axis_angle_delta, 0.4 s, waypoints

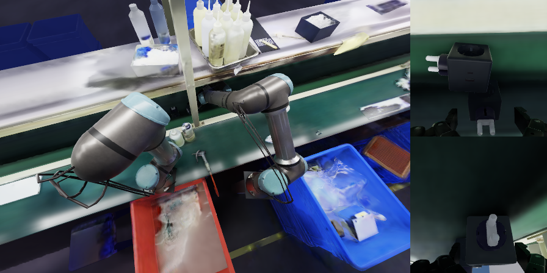R 547 157 42, -50 68 -53, -81 -59 0, 77. L 388 510 88, 51 19 -84, -34 94 0, 80. Camera -67 4 873, 41 4 -91, 4 -100 -2

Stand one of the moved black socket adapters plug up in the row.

right position: 0.1 -0.2 -1.0; rotation: -0.76 -0.65 0.01 2.8; gripper: 3.7
left position: 0.0 0.0 0.0; gripper: 8.0
